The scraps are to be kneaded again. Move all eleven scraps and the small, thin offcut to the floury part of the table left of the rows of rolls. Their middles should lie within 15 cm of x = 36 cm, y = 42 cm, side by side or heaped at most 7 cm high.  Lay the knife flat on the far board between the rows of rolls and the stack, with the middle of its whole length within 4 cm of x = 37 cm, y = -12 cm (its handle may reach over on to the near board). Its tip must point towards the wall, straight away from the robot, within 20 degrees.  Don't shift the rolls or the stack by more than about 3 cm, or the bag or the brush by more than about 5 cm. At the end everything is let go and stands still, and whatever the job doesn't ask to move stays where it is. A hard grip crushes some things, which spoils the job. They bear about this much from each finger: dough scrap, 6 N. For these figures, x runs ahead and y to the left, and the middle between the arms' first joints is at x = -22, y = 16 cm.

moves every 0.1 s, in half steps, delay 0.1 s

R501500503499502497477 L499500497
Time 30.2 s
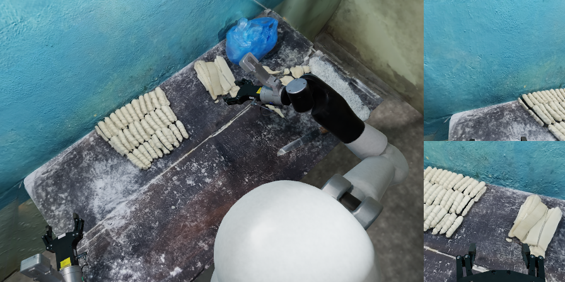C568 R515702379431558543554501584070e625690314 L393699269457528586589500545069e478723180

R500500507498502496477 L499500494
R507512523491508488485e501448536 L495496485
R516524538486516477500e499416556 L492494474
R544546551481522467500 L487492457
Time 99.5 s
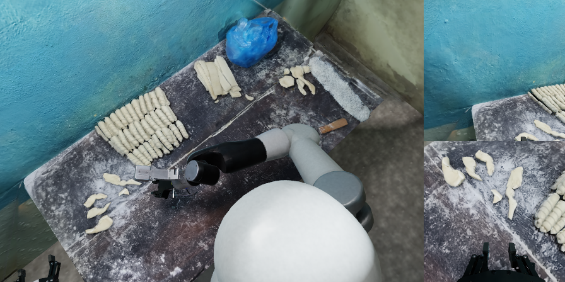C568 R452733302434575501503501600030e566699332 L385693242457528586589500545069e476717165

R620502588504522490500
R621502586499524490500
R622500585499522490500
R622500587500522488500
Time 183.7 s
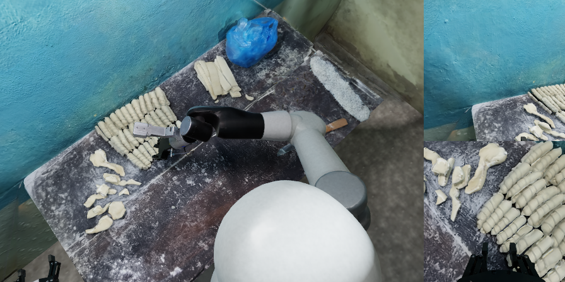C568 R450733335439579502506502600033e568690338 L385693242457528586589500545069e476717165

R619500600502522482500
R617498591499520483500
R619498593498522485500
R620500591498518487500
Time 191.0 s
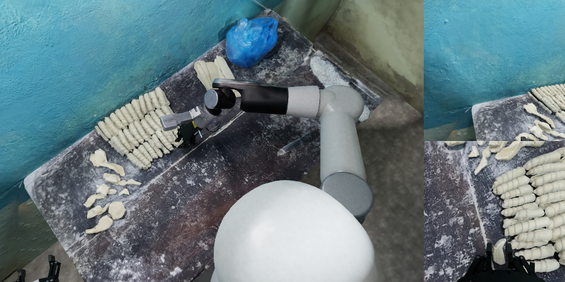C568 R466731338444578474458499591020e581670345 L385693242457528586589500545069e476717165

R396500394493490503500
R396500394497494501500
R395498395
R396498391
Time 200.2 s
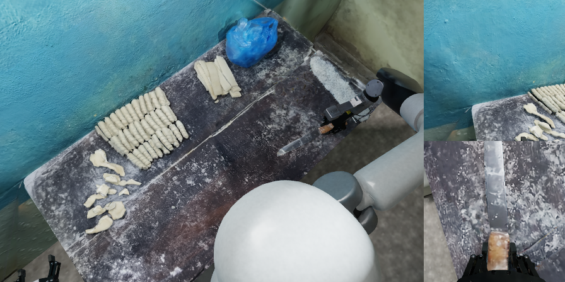C568 R615752365463591483460501592033e633642315 L385693242457528586589500545069e476717165

R501460503
R501456506
R501456506
R501466506e497474493
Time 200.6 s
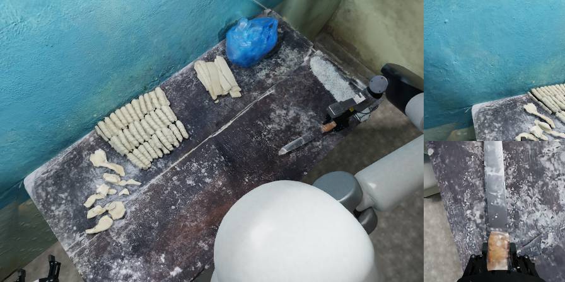C568 R615745364463591482460501591033e634639313 L385693242457528586589500545069e476717165

R500474504e494478499
R503488499
R503494502
R502496501
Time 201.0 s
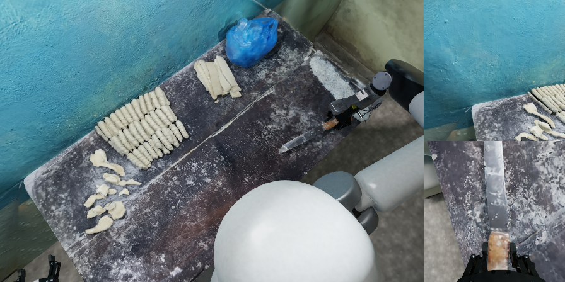C568 R615741365463591483460501592033e633636312 L385693242457528586589500545069e476717165

R502496501
R501496503
R501496503
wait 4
R499490502
R496482502500502500490
R477462521500514504490
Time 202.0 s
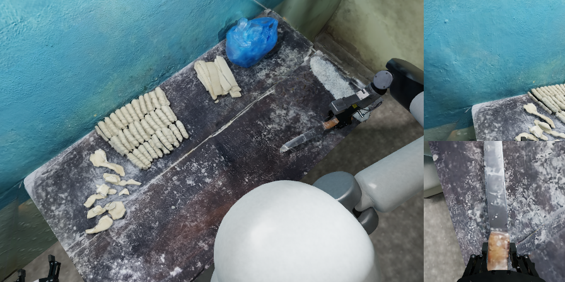C568 R615740365463591483460501592033e633635312 L385693242457528586589500545069e476717165

R458446538499526506490
R428458559499542509490
R402478571499554513490
R383494571500560514490e494502510
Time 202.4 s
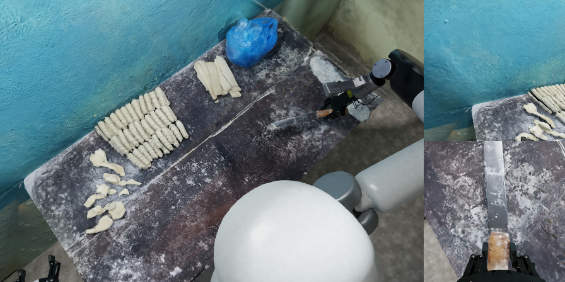C568 R604731375455589493486501599033e633633310 L385693242457528586589500545069e476717165

R375500569500564514490e495502509
R379504552501564510490
R374504544502564508490
R368500531502562508490
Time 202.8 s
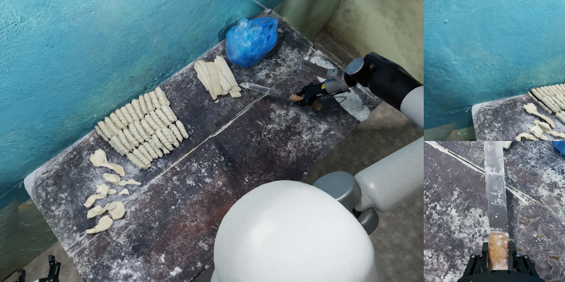C568 R580731390451585520536499593033e633635312 L385693242457528586589500545069e476717165

R366498523503562507490
R362496511502550504490
R357496503501540503490
R351496490498522503490
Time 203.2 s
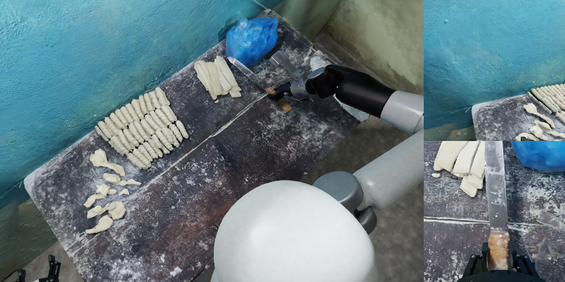C568 R556732395464584541574498567033e631645317 L385693242457528586589500545069e476717165

R352498484496510502490
R353496475494502501490
R351496467494498499490
R350494457492496497490
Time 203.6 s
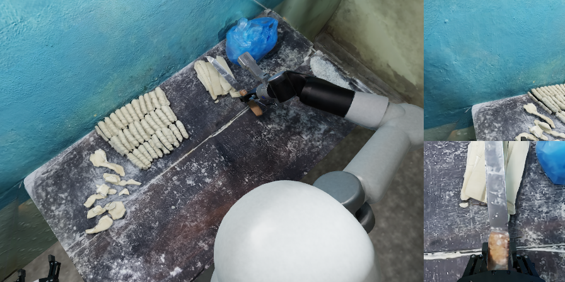C568 R529732392470586542580499560033e619664330 L385693242457528586589500545069e476717165

R348494446489496498490
R363506444490496496490e379566536
R379520441491496495490e384548524
R414550454490498496490
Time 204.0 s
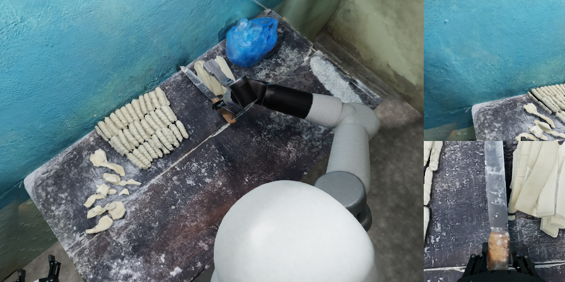C568 R503733382474590535580499560033e598679339 L385693242457528586589500545069e476717165

R442568469495498497490
R476578485
R490576486
R500552496e498504499
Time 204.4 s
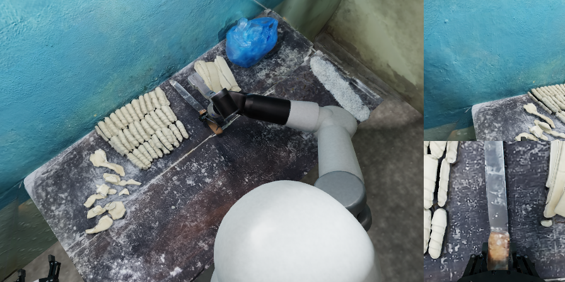C568 R493746377475591533579500561033e587685340 L385693242457528586589500545069e476717165

R499528494e499496502
R499506502500500500514
R501502503500500500514
R501500503502500501512
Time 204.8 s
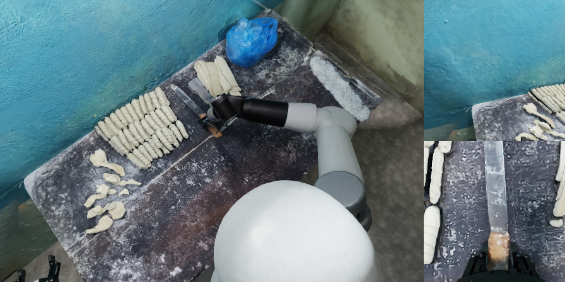C568 R492752376475592532579501561038e586686339 L385693242457528586589500545069e476717165

R499500502
hold
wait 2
R501494498
R501486498
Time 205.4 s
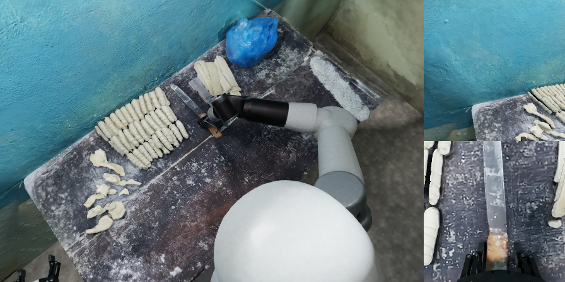C568 R492752377475591532579501561045e587686339 L385693242457528586589500545069e476717165

R502458497
R505432496
R517416480509500508500
R533412462516500512500
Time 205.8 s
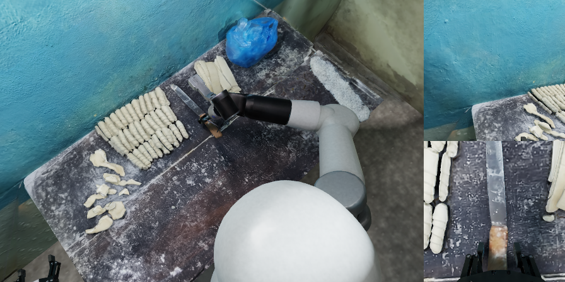C568 R493742374474591533579501561045e589683340 L385693242457528586589500545069e476717165

R545420450517500511500e577452493
R547426447517500511500e575448490
R535448465512498507500
R520472482507498504500
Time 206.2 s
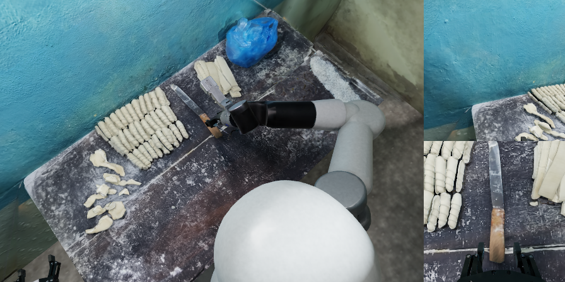C568 R501727364467584542579500561045e602675339 L385693242457528586589500545069e476717165

R508486495
R503494499
hold
hold
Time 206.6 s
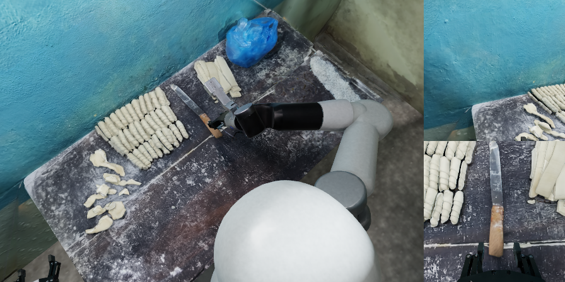C568 R503724363465583544579500562045e605673338 L385693242457528586589500545069e476717165

hold
hold
hold
hold
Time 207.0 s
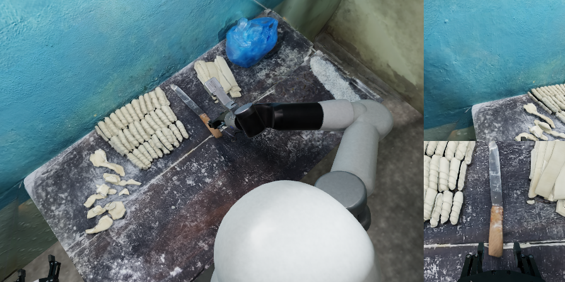C568 R503724363465583544579500562045e605673338 L385693242457528586589500545069e476717165

hold
hold
hold
hold
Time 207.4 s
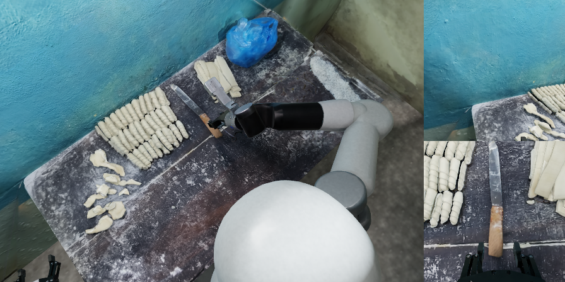C568 R503724363465583544579500562045e605673338 L385693242457528586589500545069e476717165

hold
hold
hold
hold
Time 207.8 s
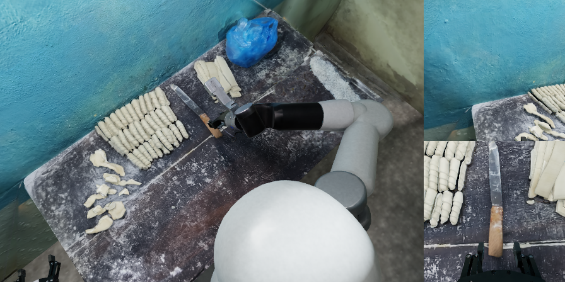C568 R503724363465583544579500562045e605673338 L385693242457528586589500545069e476717165

done
